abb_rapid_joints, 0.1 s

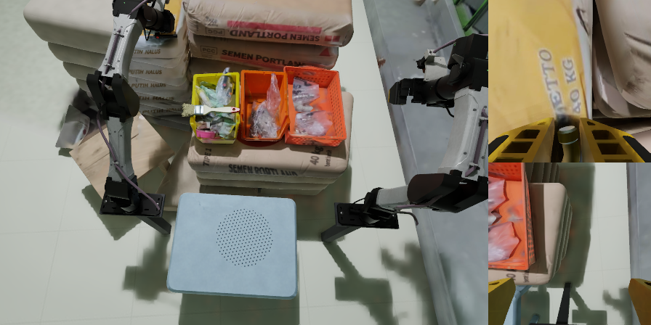R joints -13 77 97 -84 -7 -11, 273 -442 295, 44 3 -90, 1 -100 -3, 94. L joints -7 135 147 -59 2 2, 594 324 230, 67 -11 -73, -17 -99 -1, 19. Camera -237 22 954, 40 0 -92, 5 -100 2
T_ROB_R: MoveAbsJ [-12.6,77.2,97.2,-84.5,-6.7,-11.3], vmax, fine, tool0;
T_ROB_R: g_MoveTo 94.0;
T_ROB_L: MoveAbsJ [-6.9,135.2,146.6,-58.8,1.9,2.2], vmax, fine, tool0;
T_ROB_L: g_MoveTo 19.4;

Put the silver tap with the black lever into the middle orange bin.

T_ROB_L: MoveAbsJ [-7.0,131.2,148.5,-61.9,2.0,2.0], vmax, fine, tool0;
T_ROB_L: g_MoveTo 0.0;
